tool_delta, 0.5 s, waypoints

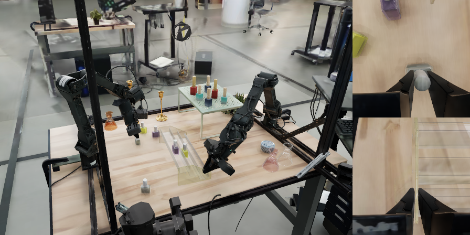R 114 736 918, -67 72 -20, -28 0 96, 4. L -187 739 1179, 26 96 6, 26 -1 -97, 15. Camera 789, 0 48 88, 100 0 0

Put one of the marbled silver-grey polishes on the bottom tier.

R500500500500500500496 L598561430500500501485
